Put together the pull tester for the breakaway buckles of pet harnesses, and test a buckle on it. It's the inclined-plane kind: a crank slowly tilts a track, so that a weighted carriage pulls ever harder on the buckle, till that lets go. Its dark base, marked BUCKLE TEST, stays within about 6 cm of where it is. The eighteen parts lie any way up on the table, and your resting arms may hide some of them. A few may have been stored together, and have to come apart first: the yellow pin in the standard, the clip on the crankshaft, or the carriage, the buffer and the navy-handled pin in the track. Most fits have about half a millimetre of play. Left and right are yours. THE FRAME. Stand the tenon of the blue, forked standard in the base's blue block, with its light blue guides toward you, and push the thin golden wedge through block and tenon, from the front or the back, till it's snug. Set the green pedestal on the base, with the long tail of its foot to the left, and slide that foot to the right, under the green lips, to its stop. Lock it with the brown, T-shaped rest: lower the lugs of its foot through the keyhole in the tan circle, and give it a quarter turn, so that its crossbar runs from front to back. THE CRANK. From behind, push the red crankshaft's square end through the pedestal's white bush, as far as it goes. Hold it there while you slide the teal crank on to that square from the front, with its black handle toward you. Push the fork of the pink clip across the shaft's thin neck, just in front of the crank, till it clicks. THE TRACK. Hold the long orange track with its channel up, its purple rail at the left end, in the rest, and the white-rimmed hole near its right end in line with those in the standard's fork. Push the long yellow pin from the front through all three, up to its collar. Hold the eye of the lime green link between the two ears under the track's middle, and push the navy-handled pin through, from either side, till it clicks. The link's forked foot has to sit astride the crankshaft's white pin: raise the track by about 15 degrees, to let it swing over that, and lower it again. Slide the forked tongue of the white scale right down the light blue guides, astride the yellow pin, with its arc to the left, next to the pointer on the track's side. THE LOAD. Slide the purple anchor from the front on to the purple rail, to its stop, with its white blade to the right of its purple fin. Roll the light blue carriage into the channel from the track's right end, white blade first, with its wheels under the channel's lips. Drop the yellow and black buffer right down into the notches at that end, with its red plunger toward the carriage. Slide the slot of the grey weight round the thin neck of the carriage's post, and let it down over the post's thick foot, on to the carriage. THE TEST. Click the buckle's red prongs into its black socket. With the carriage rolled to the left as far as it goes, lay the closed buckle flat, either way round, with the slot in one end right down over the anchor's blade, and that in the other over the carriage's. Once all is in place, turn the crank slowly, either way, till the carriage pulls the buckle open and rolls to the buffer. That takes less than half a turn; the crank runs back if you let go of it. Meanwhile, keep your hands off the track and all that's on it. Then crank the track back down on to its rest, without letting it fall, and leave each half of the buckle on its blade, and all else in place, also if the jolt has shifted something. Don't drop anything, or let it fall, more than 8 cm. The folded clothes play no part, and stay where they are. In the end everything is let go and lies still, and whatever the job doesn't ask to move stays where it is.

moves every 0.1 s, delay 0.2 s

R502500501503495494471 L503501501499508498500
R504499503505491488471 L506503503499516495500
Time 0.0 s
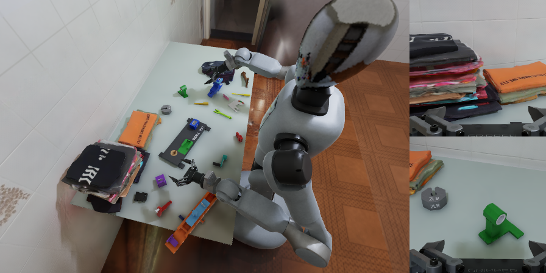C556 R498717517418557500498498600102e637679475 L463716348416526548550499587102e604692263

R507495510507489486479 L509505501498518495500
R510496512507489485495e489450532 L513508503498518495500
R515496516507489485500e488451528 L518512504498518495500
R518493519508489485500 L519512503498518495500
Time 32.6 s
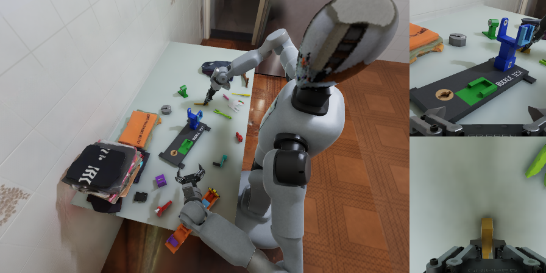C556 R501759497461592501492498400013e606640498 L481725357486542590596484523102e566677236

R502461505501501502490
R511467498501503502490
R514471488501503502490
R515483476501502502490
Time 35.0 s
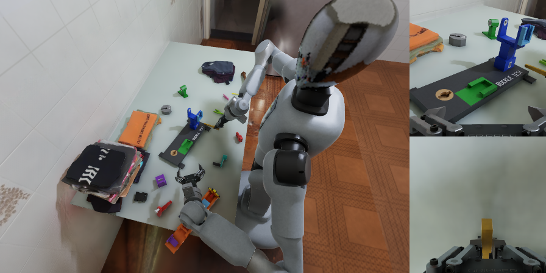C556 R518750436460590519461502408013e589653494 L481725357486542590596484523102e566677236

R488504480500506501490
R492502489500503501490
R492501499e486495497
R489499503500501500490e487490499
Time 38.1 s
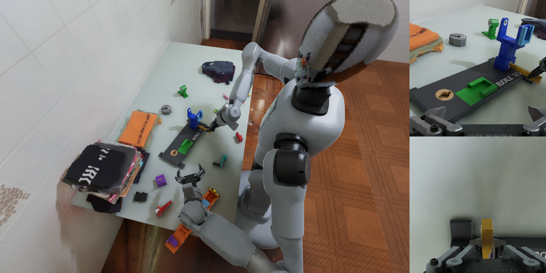C556 R505752433457587525452501412013e571652488 L481725357486542590596484523102e566677236

R495500503e493490499
R495500504
R495500504
R496500503
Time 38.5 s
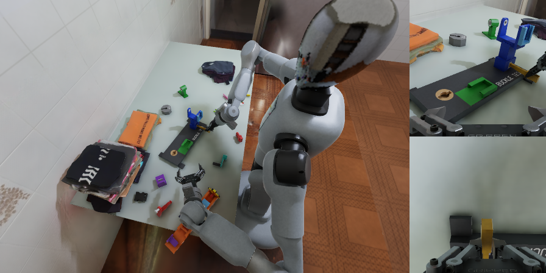C556 R504752434457587525452501412013e569650488 L481725357486542590596484523102e566677236

R495500503
R494500504
R495500504e495492499
R495500503e494492499
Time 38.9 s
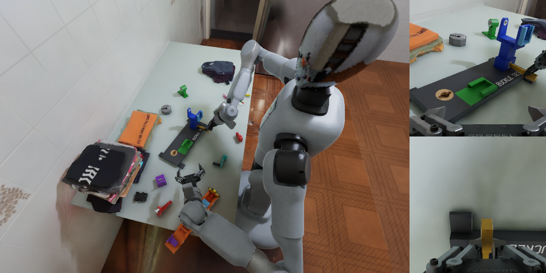C556 R502752435457587525452501412013e569649488 L481725357486542590596484523102e566677236

R494500504
R496500503
R496500503
R494500504
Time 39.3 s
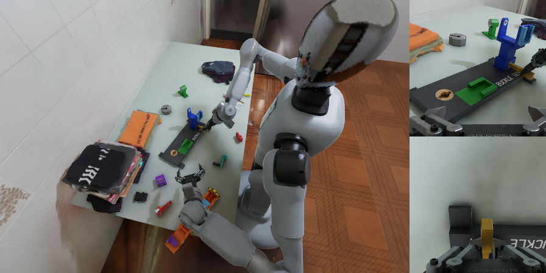C556 R500752436457587525452501412013e567647488 L481725357486542590596484523102e566677236

R495500504
R495500504
R494500504e495493499
R495499504e495493499
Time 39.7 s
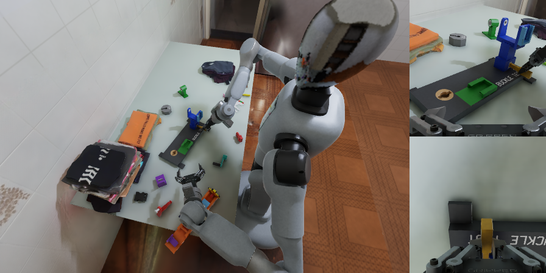C556 R498752436457587524452501412013e567646488 L481725357486542590596484523102e566677236

R495499504
R493500505
R494500504
R496499503
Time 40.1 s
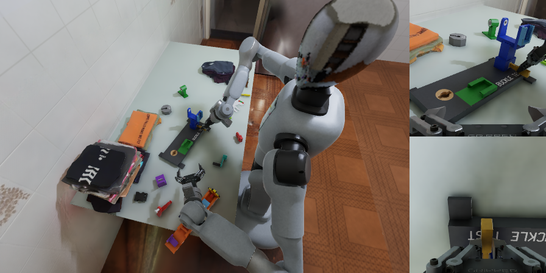C556 R497752437457587524452501412013e566645488 L481725357486542590596484523102e566677236

R497499503
R496499503
R495499503
R495499504
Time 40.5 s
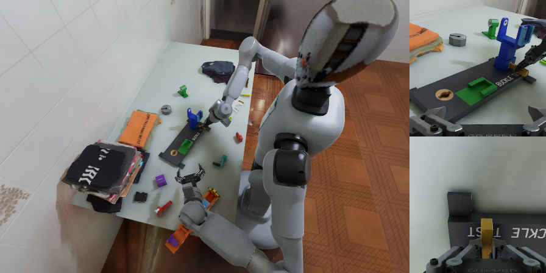C556 R495752438457587524452501412013e566644488 L481725357486542590596484523102e566677236

R495499504
R497499503
R497499502
R497499502
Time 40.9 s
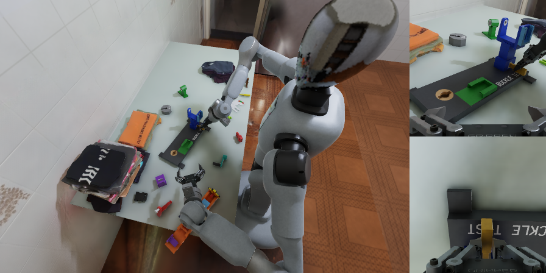C556 R495752439458587524452501412013e566644488 L481725357486542590596484523102e566677236

R498499502
R498500502
R498500502
R498499502
R500500500
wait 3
R499500501
R498499502
R497499503
R496498503
R495498504
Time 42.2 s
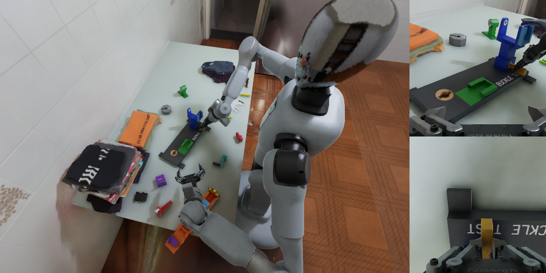C556 R494752439457587524452501412013e566644488 L481725357486542590596484523102e566677236

R494498504
R494498504
R495498504
R500500500500500500490
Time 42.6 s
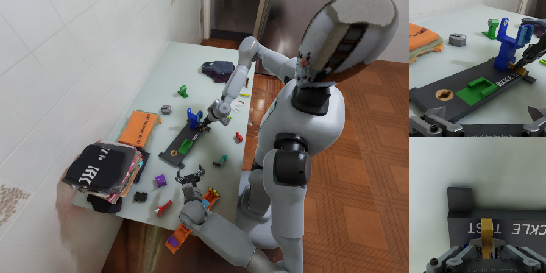C556 R494752439458587524453501412013e565644488 L481725357486542590596484523102e566677236

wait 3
R500500500
R501501499
R501501499500500500520
R501500500500500500520
R502501499500500500517
R502501498500500499505
R503501498
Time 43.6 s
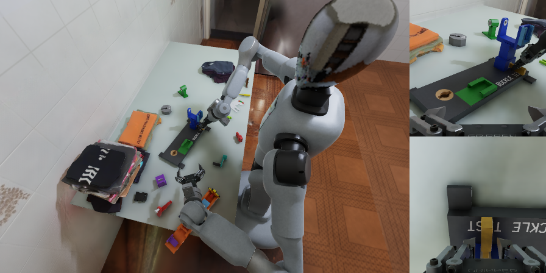C556 R493752439457587525452501412029e565644488 L481725357486542590596484523102e566677236

R502501498
hold
hold
hold
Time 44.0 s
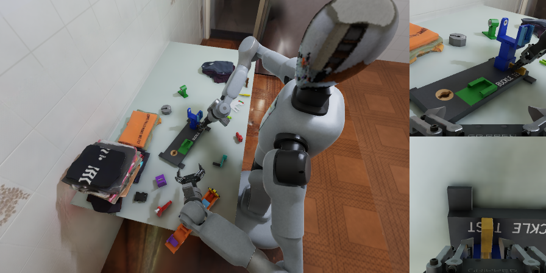C556 R494752439458587525452502412031e565644488 L481725357486542590596484523102e566677236

R507488496
R513475492
R513467491
R513466492
R514466495500501499538
R514465496500502498538e500476502
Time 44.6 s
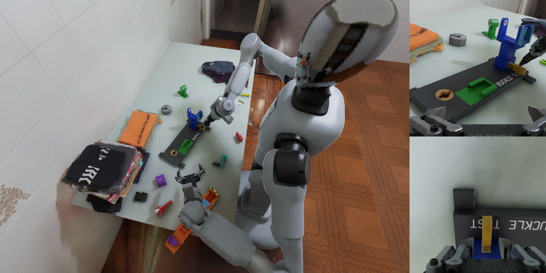C556 R499743437459588525452502412031e567640489 L481725357486542590596484523102e566677236

R510464500501502498528e500471502
R508464505502502498509
R506465510501503498500
R503465513501503498500
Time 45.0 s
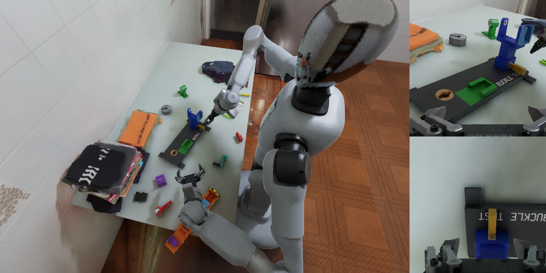C556 R505730436463589527450505414068e569631491 L481725357486542590596484523102e566677236

R498466518501503498500e511465502
R495468521501503499500e511461501
R491470528502503499500
R491474529502503498500
